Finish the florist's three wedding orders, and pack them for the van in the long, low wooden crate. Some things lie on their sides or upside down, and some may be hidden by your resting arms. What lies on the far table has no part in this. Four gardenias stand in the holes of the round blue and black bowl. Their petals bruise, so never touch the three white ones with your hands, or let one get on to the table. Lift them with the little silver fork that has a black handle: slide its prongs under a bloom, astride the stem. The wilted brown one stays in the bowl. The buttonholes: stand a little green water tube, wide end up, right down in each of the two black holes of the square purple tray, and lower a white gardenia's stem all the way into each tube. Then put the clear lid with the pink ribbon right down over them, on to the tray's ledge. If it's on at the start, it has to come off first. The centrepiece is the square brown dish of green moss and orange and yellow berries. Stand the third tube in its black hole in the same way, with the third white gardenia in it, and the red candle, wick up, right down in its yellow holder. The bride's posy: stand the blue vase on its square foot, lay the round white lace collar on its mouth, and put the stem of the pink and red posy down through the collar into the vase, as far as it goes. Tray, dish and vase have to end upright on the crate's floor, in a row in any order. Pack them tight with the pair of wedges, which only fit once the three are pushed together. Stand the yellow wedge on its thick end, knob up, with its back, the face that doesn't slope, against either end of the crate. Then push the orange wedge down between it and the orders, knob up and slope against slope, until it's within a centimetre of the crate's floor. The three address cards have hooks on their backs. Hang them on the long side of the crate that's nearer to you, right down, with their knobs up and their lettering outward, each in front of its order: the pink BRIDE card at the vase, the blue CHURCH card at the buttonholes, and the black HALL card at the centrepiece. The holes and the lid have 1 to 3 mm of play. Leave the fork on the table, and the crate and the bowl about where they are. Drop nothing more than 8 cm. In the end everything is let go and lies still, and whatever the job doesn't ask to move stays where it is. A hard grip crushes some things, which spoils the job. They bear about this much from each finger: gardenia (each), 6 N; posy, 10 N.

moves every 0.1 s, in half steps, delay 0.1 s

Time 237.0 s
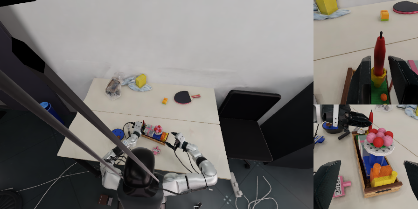C551 R526714356421526555558500582075e570680291 L485726388535525590593501463022e436714315

L502494502
L498484494
L495474488
L494464466500508500540
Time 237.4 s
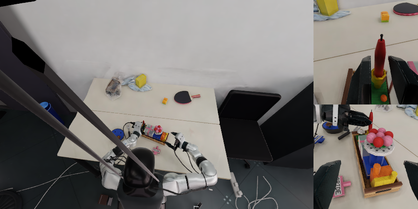C551 R526714356421526555558500582075e570680291 L485724387535524590593501463022e435714315

L495464448498514502540
L511494413496538504534
L528524388496560506515
L535542372494572508506
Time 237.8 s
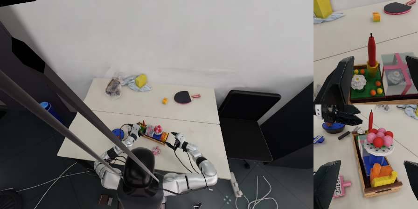C551 R526714356421526555558500582075e570680291 L483722377546527584587502451066e427711311

L539538368494576508500
L537538366495574510500
L530542364493574510500
L526542364493572510500
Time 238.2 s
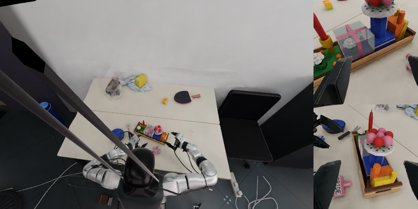C551 R526714356421526555558500582075e570680291 L488730354576535555558503419069e418706302

L521542367490570509500
L514536389492556506500
L509530411492544506500
L503520448496524506500
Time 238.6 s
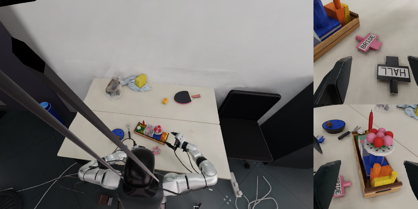C551 R526714356421526555558500582075e570680291 L492736334589540522523501403069e415703299

L499514474496512504500e499506490
L497506488e499506490
L496506496
L496506498
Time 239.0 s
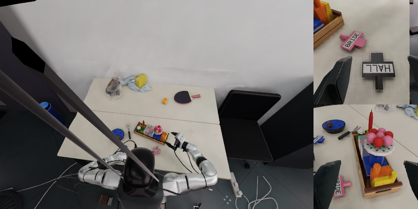C551 R526714356421526555558500582075e570680291 L492737329590541514516500401069e415703298

L496508496
L498506496
L498504496
hold
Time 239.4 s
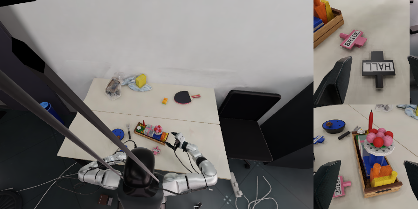C551 R526714356421526555558500582075e570680291 L492737329590542514516500401069e415703297

hold
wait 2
L502520500
L506542500
L506554500
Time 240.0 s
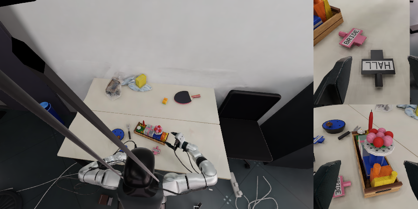C551 R526714356421526555558500582075e570680291 L492739329590542514516499401069e415704297

L504550500
L500538498
L502530498
L502518496
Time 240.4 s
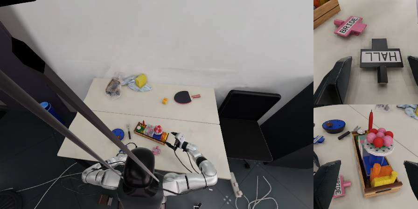C551 R526714356421526555558500582075e570680291 L493747329590542514516500401069e418709296

L502510496
L502504496500500500469
L502502496500500500469
L504500498500500498482
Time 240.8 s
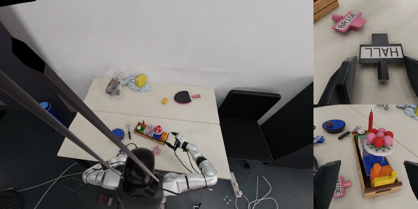C551 R526714356421526555558500582075e570680291 L492749329589543514516500401055e419710296

L504500496500500498486
L502500498500500500487
L500500500500500500487
hold
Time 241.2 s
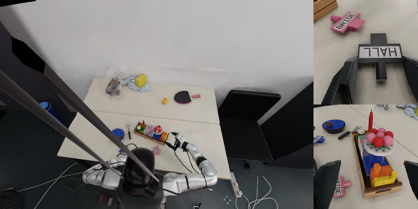C551 R526714356421526555558500582075e570680291 L493749329590542514515500401053e418710296

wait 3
L500482500
L500462500
L497450510510508505490
L495448522523518509490
L484460539541534522490
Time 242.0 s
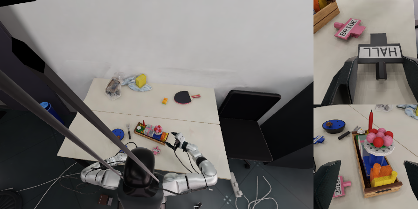C551 R526714356421526555558500582075e570680291 L492744330589545513512505401053e417706298

L477470549556548531490
L471480558564554540490
L467486560566554542490
L465490560565552544490
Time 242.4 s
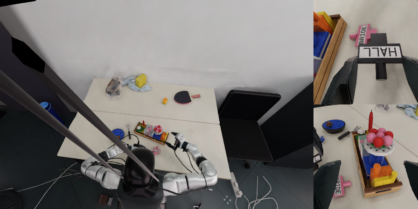C551 R526714356421526555558500582075e570680291 L489737338582557505480536409053e417700306

L465492562565552546490
L466492564565552548490
L468490564565554548490
L468490564563554551490
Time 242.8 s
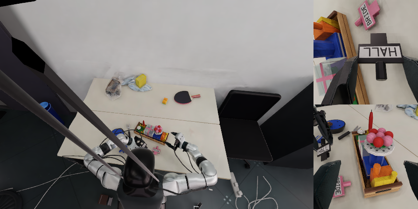C551 R526714356421526555558500582075e570680291 L484735349565576507441556442053e420696314

L468490566563552551490
L466488568563552553490
L466488570563552553490
L468484572561552555490
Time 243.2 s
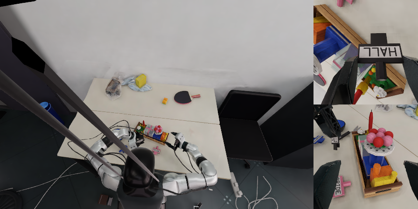C551 R526714356421526555558500582075e570680291 L479733360544588520412547488053e425691321

L468482574559552555490
L472482568551546549490
L473484560543540544490
L480500541528524530490
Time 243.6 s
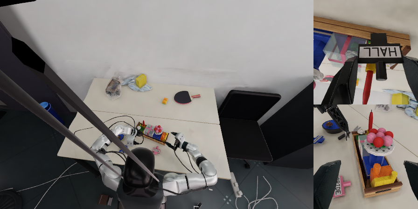C551 R526714356421526555558500582075e570680291 L475730371526588539405515529053e430687326

L488512529519514517490
L495508518510504507490
L497498514506500502490
L501490510
